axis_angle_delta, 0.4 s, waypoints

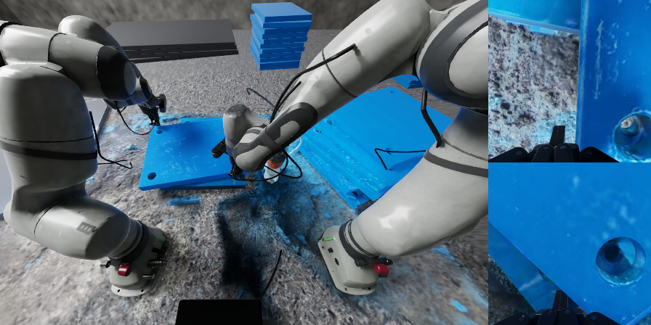R 285 18 87, -3 -2 -100, 83 -56 -1, 0. L 633 508 81, 2 0 -100, -97 -22 -2, 0. Camera -106 2 721, 59 0 -81, 0 -100 0

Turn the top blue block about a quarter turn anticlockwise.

right position: 1.9 -0.1 0.3; rotation: 0.67 -0.67 -0.32 1.5; gripper: 0.0
left position: -1.8 0.2 -0.5; rotation: -0.17 0.50 -0.85 2.6; gripper: 0.0
